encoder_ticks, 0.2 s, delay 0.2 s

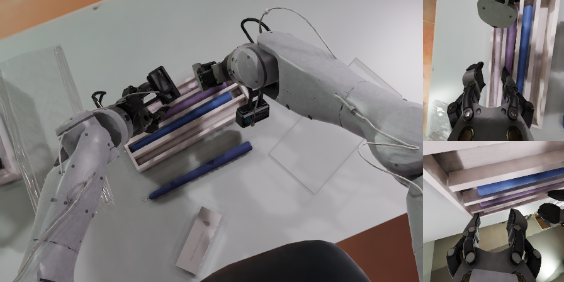R joints -4 -75 -30 -46 -142 -8 -31, 586 -87 46, 32 34 -89, -19 94 29, 61. L joints 38 -75 -36 -53 78 -37 -17, 559 37 50, 38 -57 -73, -92 -29 -26, 36. Camera 192 33 1288, 20 -6 -98, -29 -96 0
1999,1190,1712,1521,431,1955,1701,61,2478,1195,1640,1450,2935,1632,1857,36

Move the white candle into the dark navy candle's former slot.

1994,1180,1712,1524,430,1952,1705,60,2476,1187,1645,1471,2944,1635,1875,36
